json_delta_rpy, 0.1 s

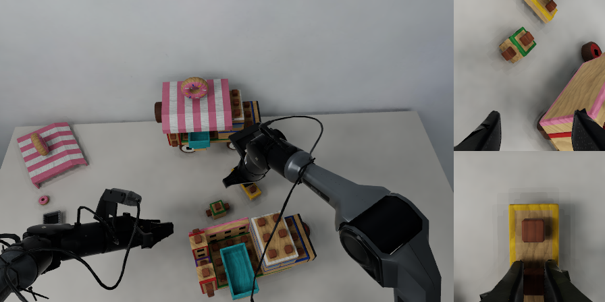R 415 -52 44, 23 12 -97, 46 -89 0, 13. L 268 139 121, 32 -76 -57, -43 -65 62, 45. Camera 14 15 800, 54 -3 -84, -5 -100 0

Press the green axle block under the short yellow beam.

{"right": {"position": {"x": -1.2, "y": -1.0, "z": 15.2}, "rotation": {"roll": 0.4, "pitch": -0.9, "yaw": -0.1}, "grip": 0.00}, "left": {"position": {"x": 2.1, "y": 0.5, "z": 0.1}, "rotation": {"roll": -0.5, "pitch": 0.0, "yaw": 0.5}, "grip": 0.46}}
